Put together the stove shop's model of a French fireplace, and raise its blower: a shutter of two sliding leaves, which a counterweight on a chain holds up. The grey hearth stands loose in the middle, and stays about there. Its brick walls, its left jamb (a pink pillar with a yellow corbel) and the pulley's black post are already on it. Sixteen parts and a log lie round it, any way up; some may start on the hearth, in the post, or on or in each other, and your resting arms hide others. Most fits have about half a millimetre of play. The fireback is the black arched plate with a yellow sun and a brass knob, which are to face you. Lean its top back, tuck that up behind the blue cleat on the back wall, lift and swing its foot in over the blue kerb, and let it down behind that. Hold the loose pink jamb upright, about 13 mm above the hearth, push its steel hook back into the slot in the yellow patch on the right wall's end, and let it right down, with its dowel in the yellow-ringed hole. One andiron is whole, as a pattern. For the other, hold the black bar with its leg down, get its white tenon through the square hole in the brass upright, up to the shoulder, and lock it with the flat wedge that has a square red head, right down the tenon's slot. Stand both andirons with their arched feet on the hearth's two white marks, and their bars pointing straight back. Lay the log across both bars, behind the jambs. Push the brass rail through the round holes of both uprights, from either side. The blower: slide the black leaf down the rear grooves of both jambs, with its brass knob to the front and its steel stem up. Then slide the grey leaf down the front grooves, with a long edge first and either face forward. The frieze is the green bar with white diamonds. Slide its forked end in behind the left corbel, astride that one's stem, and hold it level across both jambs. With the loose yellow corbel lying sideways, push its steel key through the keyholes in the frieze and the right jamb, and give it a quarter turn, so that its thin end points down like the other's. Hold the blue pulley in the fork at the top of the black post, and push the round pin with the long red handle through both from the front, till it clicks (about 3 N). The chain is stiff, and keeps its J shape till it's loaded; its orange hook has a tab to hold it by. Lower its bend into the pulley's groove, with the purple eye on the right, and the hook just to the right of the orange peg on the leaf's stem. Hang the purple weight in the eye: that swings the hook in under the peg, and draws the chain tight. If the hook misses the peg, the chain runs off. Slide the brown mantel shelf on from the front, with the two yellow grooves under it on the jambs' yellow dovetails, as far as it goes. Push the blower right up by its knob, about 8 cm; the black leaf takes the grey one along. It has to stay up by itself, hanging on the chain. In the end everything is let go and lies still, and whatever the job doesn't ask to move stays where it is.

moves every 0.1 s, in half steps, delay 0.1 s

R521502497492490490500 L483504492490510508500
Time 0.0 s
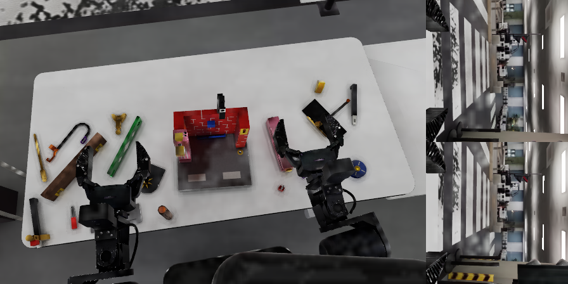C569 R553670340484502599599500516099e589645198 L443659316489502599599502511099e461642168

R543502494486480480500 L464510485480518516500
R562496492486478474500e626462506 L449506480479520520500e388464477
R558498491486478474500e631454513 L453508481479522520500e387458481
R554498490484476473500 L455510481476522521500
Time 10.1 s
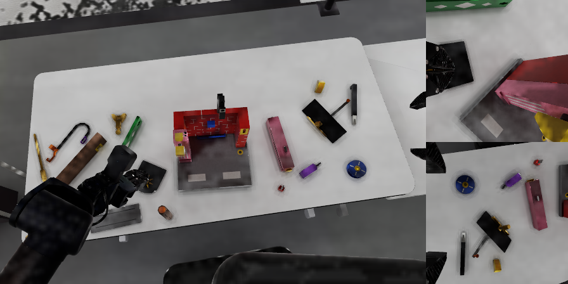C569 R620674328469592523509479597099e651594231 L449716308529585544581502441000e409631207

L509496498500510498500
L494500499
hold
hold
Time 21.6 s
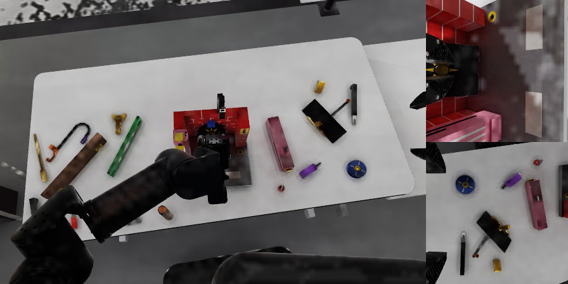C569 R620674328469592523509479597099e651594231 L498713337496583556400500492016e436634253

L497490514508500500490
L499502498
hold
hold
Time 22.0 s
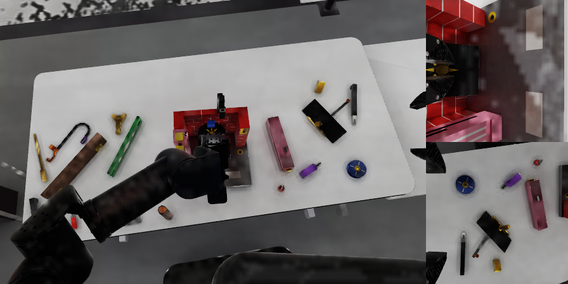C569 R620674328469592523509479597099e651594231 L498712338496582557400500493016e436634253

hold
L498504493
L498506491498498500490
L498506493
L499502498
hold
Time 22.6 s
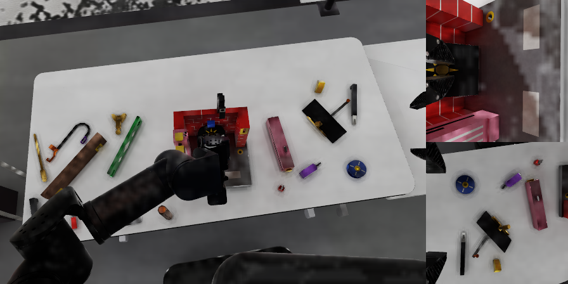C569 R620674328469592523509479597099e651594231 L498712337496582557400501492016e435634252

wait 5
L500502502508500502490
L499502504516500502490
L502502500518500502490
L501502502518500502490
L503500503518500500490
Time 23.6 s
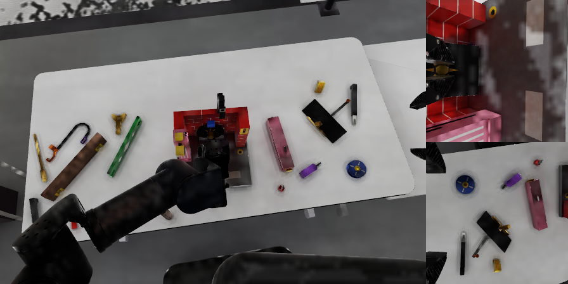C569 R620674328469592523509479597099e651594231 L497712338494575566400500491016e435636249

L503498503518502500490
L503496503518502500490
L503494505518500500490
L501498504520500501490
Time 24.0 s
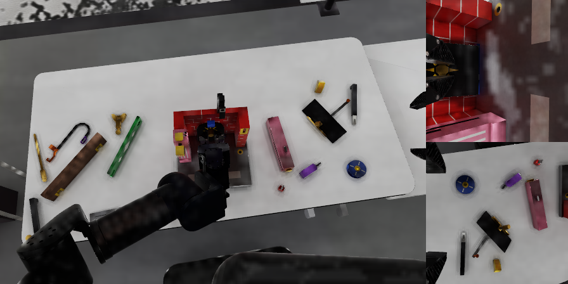C569 R620674328469592523509479597099e651594231 L498711340493565576400500491016e436639246

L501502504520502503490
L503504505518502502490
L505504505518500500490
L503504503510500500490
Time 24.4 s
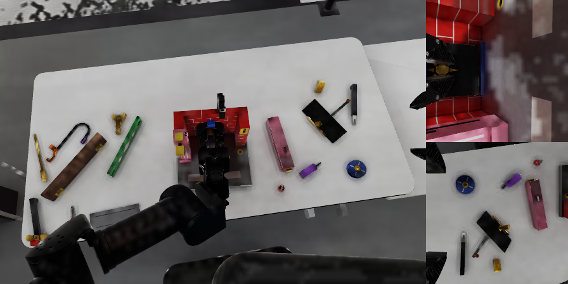C569 R620674328469592523509479597099e651594231 L497711341492553584400500491016e437641243

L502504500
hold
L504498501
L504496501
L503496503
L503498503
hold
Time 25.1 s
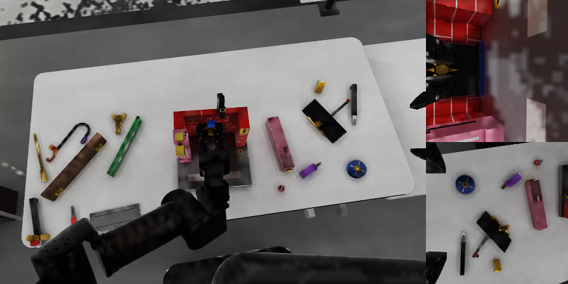C569 R620674328469592523509479597099e651594231 L497712341492551585400500491016e438642242

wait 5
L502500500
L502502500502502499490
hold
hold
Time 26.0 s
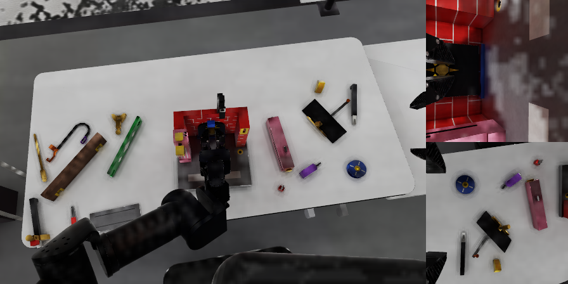C569 R620674328469592523509479597099e651594231 L498712342494550586400501492016e439642242

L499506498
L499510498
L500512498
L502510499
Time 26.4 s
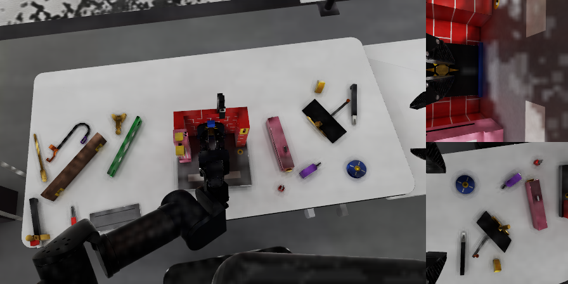C569 R620674328469592523509479597099e651594231 L498712341493550586400501492016e439642241

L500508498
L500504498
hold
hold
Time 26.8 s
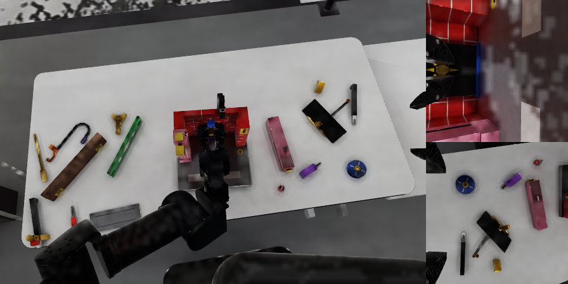C569 R620674328469592523509479597099e651594231 L498713341493550586400501492016e439643241

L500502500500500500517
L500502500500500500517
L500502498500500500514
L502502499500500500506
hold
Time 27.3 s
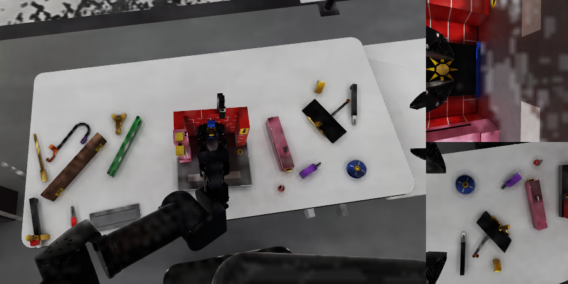C569 R620674328469592523509479597099e651594231 L498713341493550586400501492031e439643241

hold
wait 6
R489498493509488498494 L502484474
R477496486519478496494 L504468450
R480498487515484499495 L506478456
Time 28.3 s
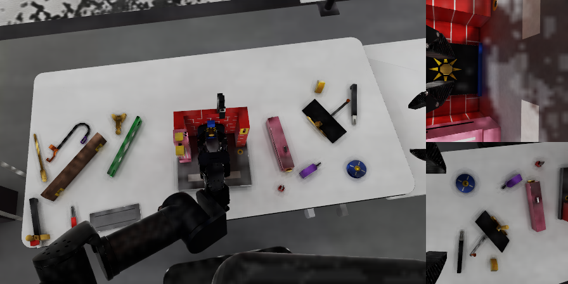C569 R618674327469592525502474597098e651594229 L498711338492550586400500491031e438643240

R481498485515482497500 L511476462493494486500
R475496486522474495500 L508468457490486473500
R468500480524472495500 L510464459491484467500
R467500484524474493500 L506472465491484467500
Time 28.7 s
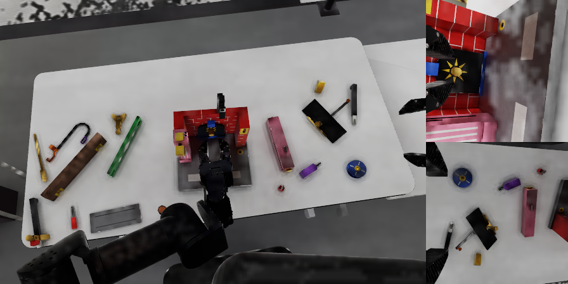C569 R613673324467588533486461591093e650596222 L500706330494555583402512485031e433643235

R465504483525474492494 L501476469491482469500
R463508485525474490494 L499476469489482469500
R461514484523474489490 L497478470490484467500
R456516485524474487492 L492478471491482467500
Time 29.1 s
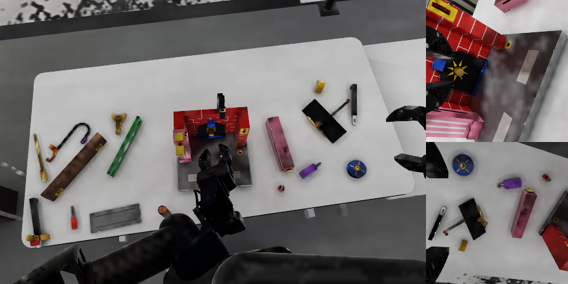C569 R607674322466584543466447577089e648597216 L500701323498562578410533471031e430644229

R455520489524476485490 L490480473491482469500
R453522489522476485493 L492480473491484469500
R453524491522476485490 L488480474491484469500
R452526493523478483493 L488482474489482469500
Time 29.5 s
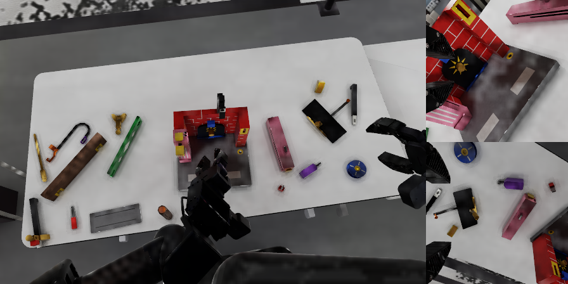C569 R598678321467579552446439558078e648598214 L499698317503567574424550458031e427643222

R450530494521478480495 L485482476491482467500
R448530496521476482500 L485482478491482467500
R447530498521476482494 L481486475489482469500
R449532498521478480494 L483482477491484469500
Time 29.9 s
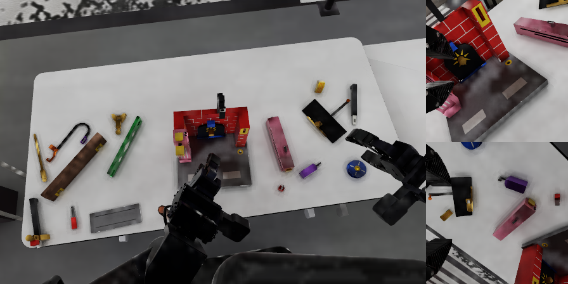C569 R590683321469574560429440538072e648599217 L496695312510571569444562445031e424642215

R447532498521478480490 L480482479491484469500
R447534498521478480493 L480482479491482469500
R447536499519478480490 L480480481491482469500
R449540500520478478493 L482482479491482469500
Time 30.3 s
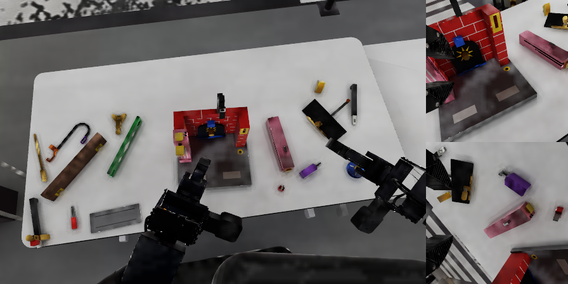C569 R580689322471568567416448516062e648603224 L493692307519573566467568434031e420640208

R449540506520478476494 L479480483493482469500
R447544508516480475500 L480482481491484469500
R447548514512482474500 L479482483491484471500
R446550518510482474500 L481480485492484471500
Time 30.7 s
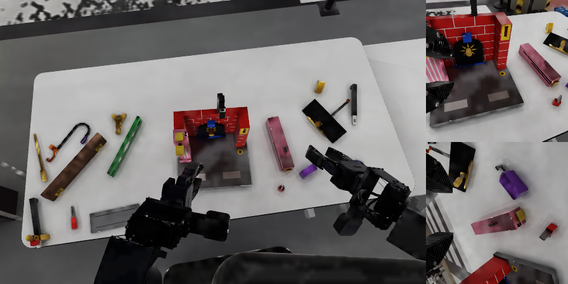C569 R570698323473565571406465496055e643614228 L489689303528572563492567427031e416636201

R464534514508490485500 L486486490496488483500
R467534517504492484500 L483488492496490485500
R464548520502490476500 L489486487493488478500
R462542522501490480500 L484486490496488483500
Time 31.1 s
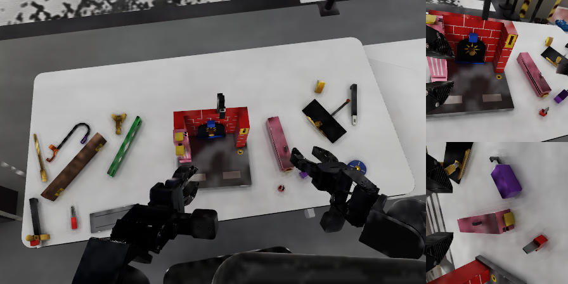C569 R563707326477566572403481486055e636625230 L487686300534571562509563423031e414633195

R462542522501490480500 L486486488494490480500
R461550526502488476500 L485488486493488476500
R462544522501490480500 L481486491496488483500
R478520513500496490500 L481488485493488480500
